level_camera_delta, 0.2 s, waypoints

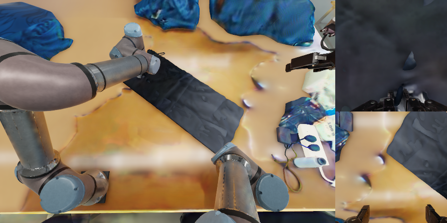R 429 351 299, -1 89 45, -100 -2 1, 88. L -153 732 580, 1 100 1, -65 1 -76, 17. Camera 759, 0 92 39, 100 0 0

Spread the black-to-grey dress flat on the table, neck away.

L503485510498506501483
